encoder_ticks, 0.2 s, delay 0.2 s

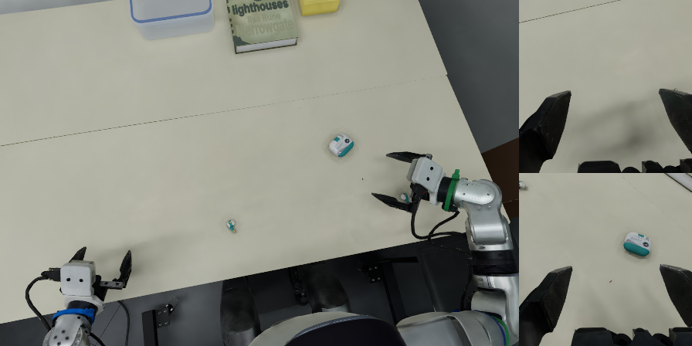R joints 3 -57 -18 -3 25 14 66, 264 -244 96, 53 63 -56, 80 -59 10, 81. L joints 20 47 36 -9 -29 27 -45, 239 341 80, 81 -21 -54, -30 -95 -8, 81. Camera 151 52 762, 26 -6 -96, -23 -97 1
2081,1404,1842,2016,2329,2209,2799,81,2280,2581,2459,1949,1715,2353,1540,81

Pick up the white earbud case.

2043,1399,1855,1972,2351,2386,2703,66,2280,2581,2459,1949,1715,2353,1540,81
